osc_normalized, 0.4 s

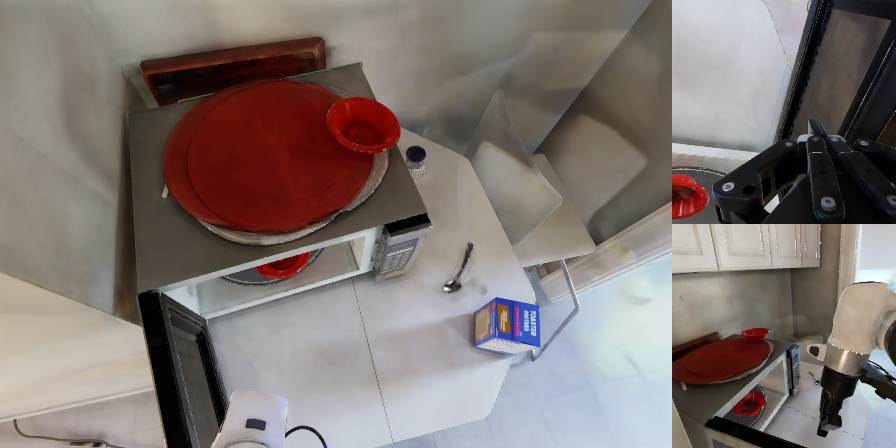R 301 285 290, 11 28 -95, -57 81 17, 0. Camera 344 131 923, 45 -3 -89, -7 -100 0

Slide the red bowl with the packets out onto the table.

[0.244, -0.191, -0.079, 0.141, -0.105, -0.174, 1.00]
